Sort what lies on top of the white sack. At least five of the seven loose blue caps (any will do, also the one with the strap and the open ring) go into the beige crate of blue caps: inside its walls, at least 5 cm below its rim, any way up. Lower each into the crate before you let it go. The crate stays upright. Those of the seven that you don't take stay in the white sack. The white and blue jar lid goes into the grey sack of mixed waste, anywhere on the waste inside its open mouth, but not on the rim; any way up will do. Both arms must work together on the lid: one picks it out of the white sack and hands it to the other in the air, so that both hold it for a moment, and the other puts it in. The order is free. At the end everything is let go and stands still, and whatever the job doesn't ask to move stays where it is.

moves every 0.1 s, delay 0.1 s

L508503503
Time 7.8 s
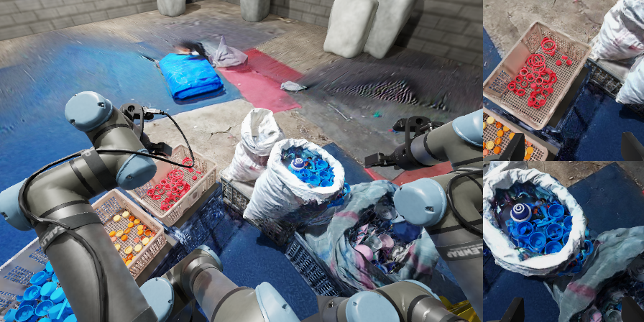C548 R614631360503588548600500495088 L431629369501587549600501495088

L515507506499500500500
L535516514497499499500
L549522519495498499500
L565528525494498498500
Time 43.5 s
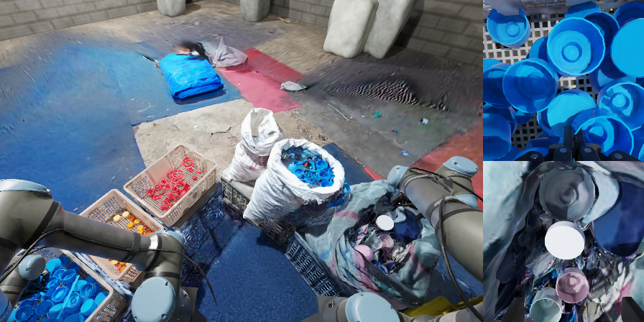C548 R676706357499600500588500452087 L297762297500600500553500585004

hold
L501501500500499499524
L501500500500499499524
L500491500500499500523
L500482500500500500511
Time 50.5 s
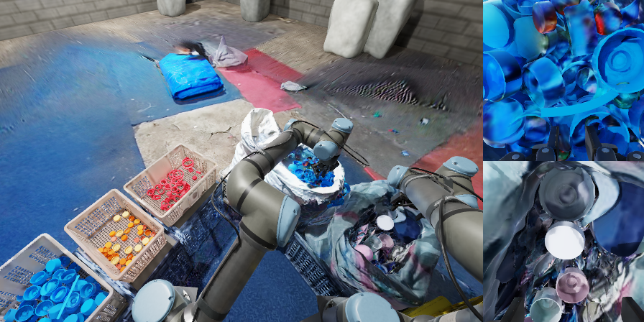C548 R676706357500600500588500452087 L601710411500600500598500520028

L501505500500500501472
L500500500500500500473
L500500499499500500491
L500490499
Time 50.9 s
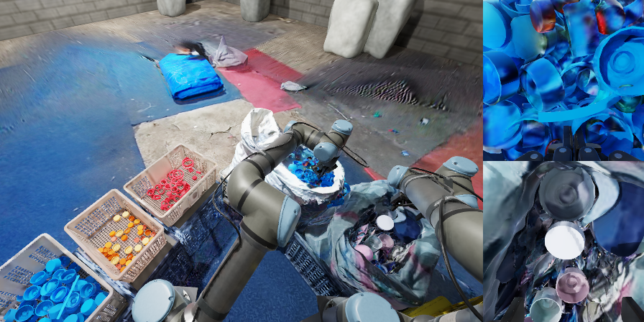C548 R676706357500600500588500452087 L601712411500600500598500520004

L500479500
L495462499
L491447498
L486451497
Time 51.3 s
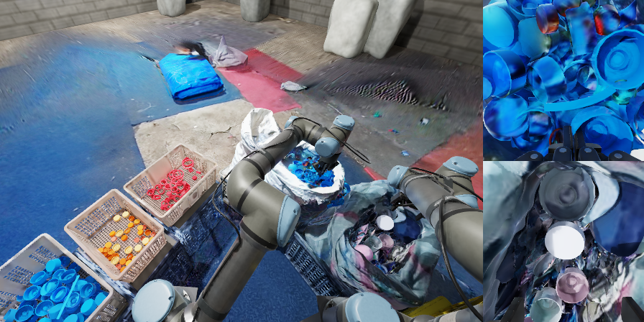C548 R676706357500600500588500452087 L600703410499600499598501520004

L485466497
L489486498
L495492499
hold
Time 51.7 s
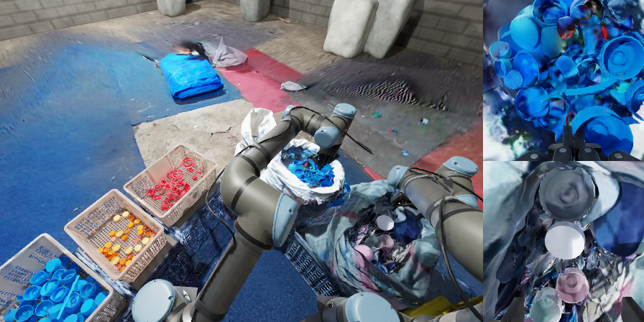C548 R676706357500600500588500452087 L596692410500600499598501520004

hold
L491499498
L482499496501499500496
L459499491501497499496
L443499488501496499496
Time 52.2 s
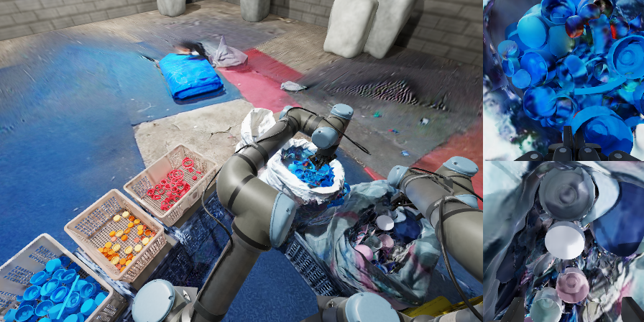C548 R676706357500600500588500452087 L593692409499600499598501520004

L426499484500495500496
L423499483500494500496
L420499482500494500496
L421499483500494499496
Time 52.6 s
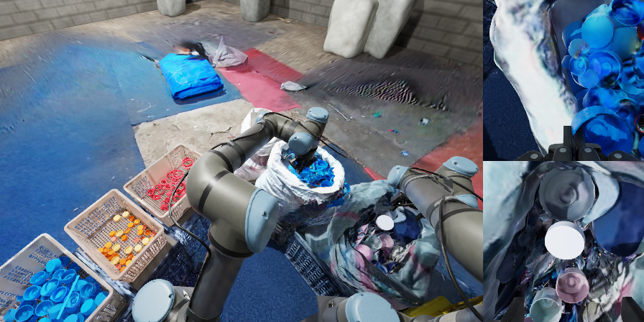C548 R676706357500600500588500452087 L566693403500600500596501527004

L422500483500495500496
L421500483500494500496
L420500482501494500496
L420500482501494500496
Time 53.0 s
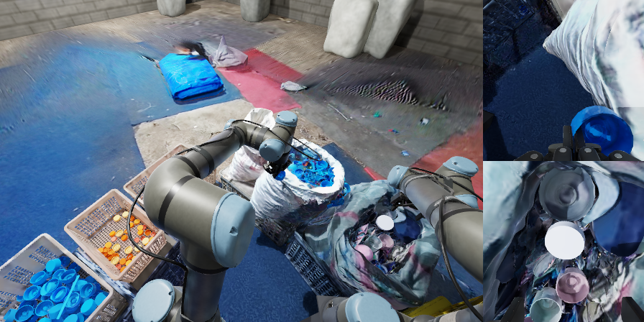C548 R676706357500600500588500452087 L542693397500600499595501532004

L421500482501494500496
L421500483500494500496
L420500483500494500496
L420501482500495500496
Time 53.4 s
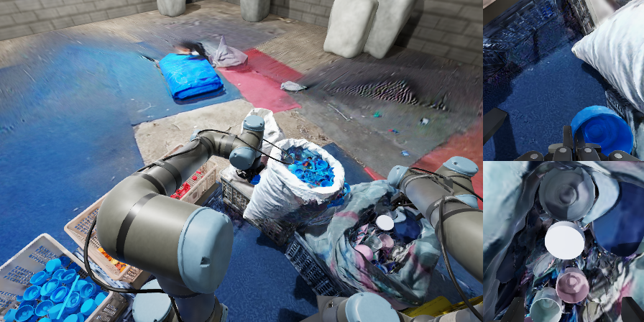C548 R676706357500600500588500452087 L509693390500600500591500541004

L420501482500495500496
L421500482500494500496
L421501482500494500496
L421501481501494500496
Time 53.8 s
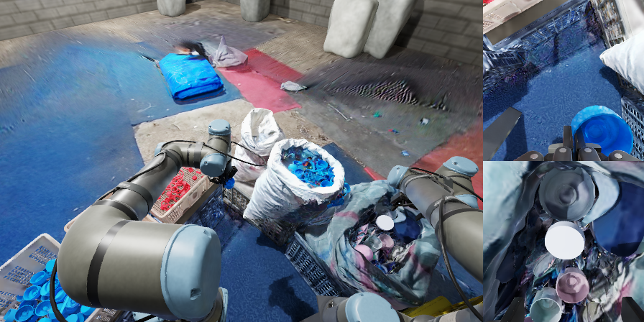C548 R676706357500600500588500452087 L480693384500600500588500547004

L421502478501495500496
L421502477501494500496
L423503474500494500496
L424504472500494500496
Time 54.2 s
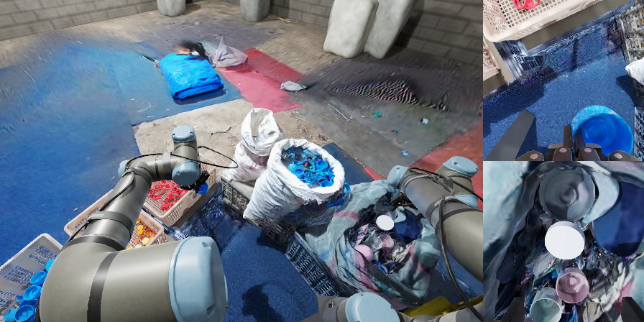C548 R676706357500600500588500452087 L452694376500600500585500553004

L425504469500494500496
L425505467500494500496
L427505464500494500496
L428506462500494500496
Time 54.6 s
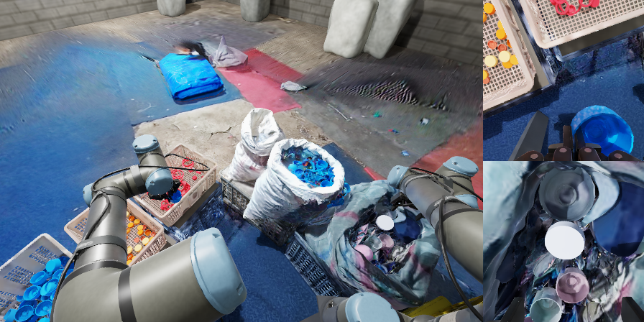C548 R676706357500600500588500452087 L425696365500600500580500559004

L430507459500494500496
L430508458500494500496
L432508455500494500496
L433508454500494500496
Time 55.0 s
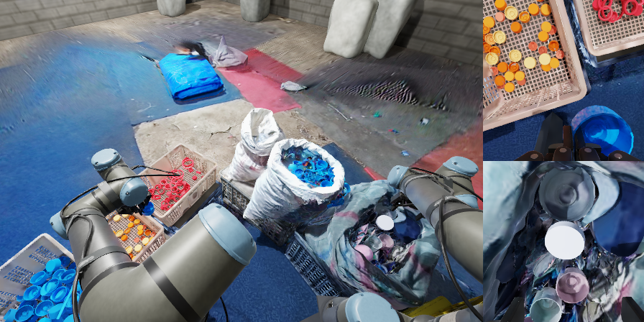C548 R676706357500600500588500452087 L399698351500600500576500565004

L435509451500494500496
L436510450500494500496
L439511447500494500496
L440511445500494500496
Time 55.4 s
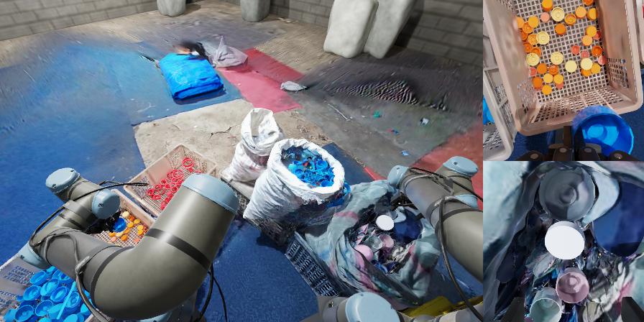C548 R676706357500600500588500452087 L375701334500600500571500571004

L442511443500494500496
L442511442500494500496
L444511441500494500496
L444511441500495500496
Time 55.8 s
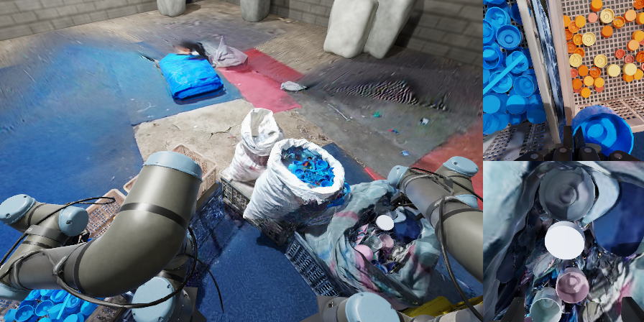C548 R676706357500600500588500452087 L355705313500600501565499576004

L445512441499495500496
L445512441499495500496
L446517442500494500496
L446522442500494500496
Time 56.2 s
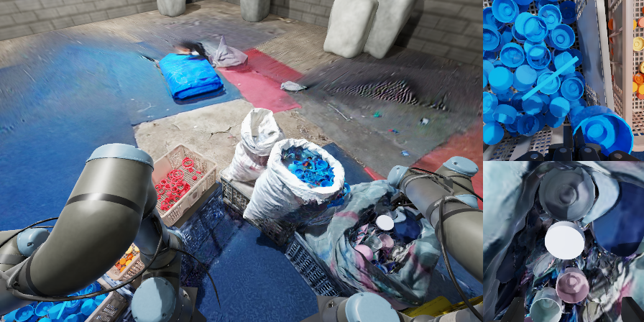C548 R676706357500600500588500452087 L335709292500600500560500580004

L451537448500495500496
L456547453500495500496
L468563465500497500496
L476570473500497500496
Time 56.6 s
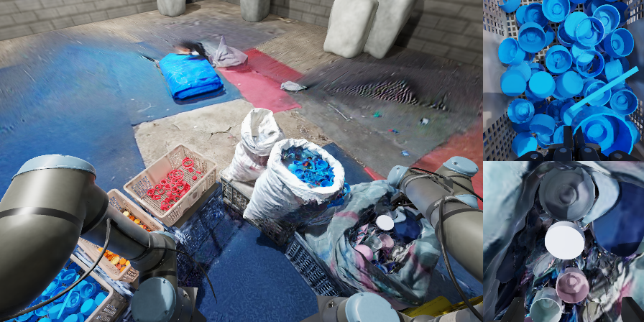C548 R676706357500600500588500452087 L317723274500600500555500584004

L488577486
L494576492
L499565499
L500555500
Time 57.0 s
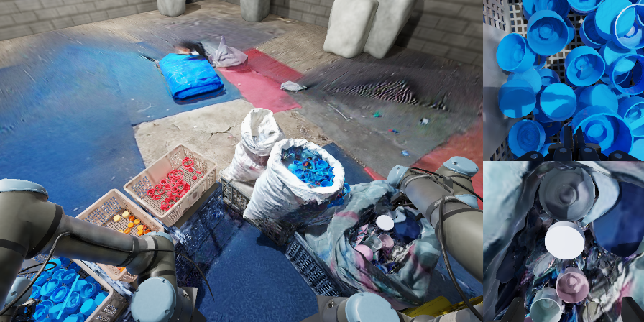C548 R676706357500600500588500452087 L312749269500600500553500585004

L501536500
L501525500
L501510500
L501505500
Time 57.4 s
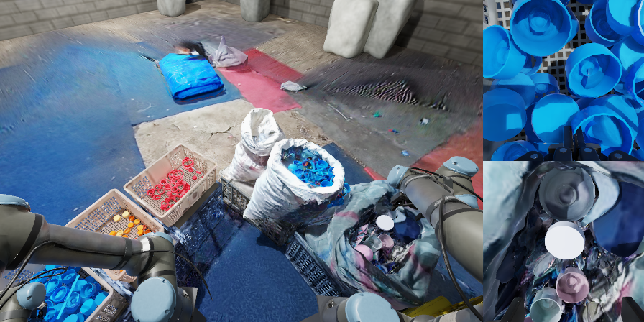C548 R676706357500600500588500452087 L312762269500600500553500585004

hold
hold
L500500500500500500524
L500500500500500500524
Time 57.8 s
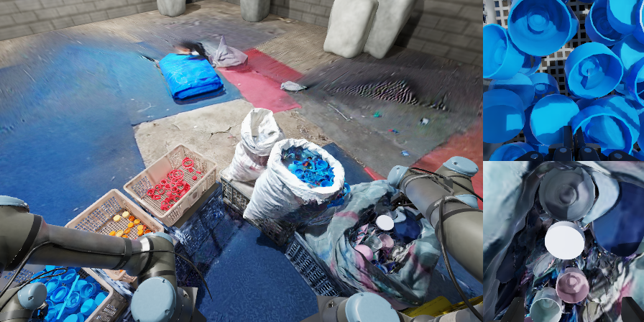C548 R676706357500600500588500452087 L312762269500600500553500585004

L501491500500500500523
L501483500500500500510
L500459500
L500442500
